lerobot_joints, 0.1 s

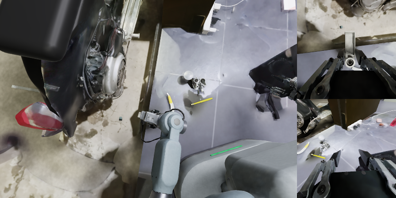R joints -43 3 -66 115 57 31 28, 301 -325 391, 78 22 -59, 28 -96 1, 59. L joints 78 -59 -11 -108 -91 2 -76, 306 307 274, 24 26 -94, 84 -54 6, 31. Camera 227 324 1284, 17 -5 -98, -30 -96 0
{"right_j1.pos": -42.7, "right_j2.pos": 2.9, "right_j3.pos": -66.4, "right_j4.pos": 114.7, "right_j5.pos": 56.6, "right_j6.pos": 30.8, "right_j7.pos": 27.8, "right_grip.pos": 58, "left_j1.pos": 78.3, "left_j2.pos": -58.5, "left_j3.pos": -10.5, "left_j4.pos": -108.2, "left_j5.pos": -91.2, "left_j6.pos": 1.5, "left_j7.pos": -75.6, "left_grip.pos": 30}

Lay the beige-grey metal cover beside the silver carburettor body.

{"right_j1.pos": -42.7, "right_j2.pos": 2.9, "right_j3.pos": -66.4, "right_j4.pos": 114.7, "right_j5.pos": 56.6, "right_j6.pos": 30.8, "right_j7.pos": 27.8, "right_grip.pos": 59, "left_j1.pos": 75.9, "left_j2.pos": -60.7, "left_j3.pos": -7.4, "left_j4.pos": -107.6, "left_j5.pos": -89.5, "left_j6.pos": 1.7, "left_j7.pos": -77.3, "left_grip.pos": 0}
